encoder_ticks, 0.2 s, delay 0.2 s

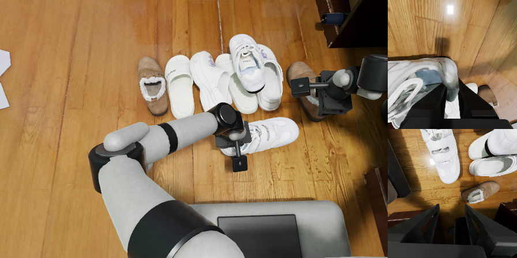R joints -86 43 -98 -94 30 36 -41, 424 -198 272, 6 1 -100, 99 -10 6, 53. L joints -47 27 -79 -87 -56 -18 -64, 390 44 113, 9 11 -99, -12 99 10, 19. Camera 75 167 977, 39 -3 -92, -5 -100 1
1075,2534,928,982,2390,2461,1581,53,1508,2359,1153,1062,1413,1843,1314,19

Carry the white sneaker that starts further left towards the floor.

1075,2534,928,982,2390,2461,1581,54,1532,2276,1137,1158,1362,1776,1298,0
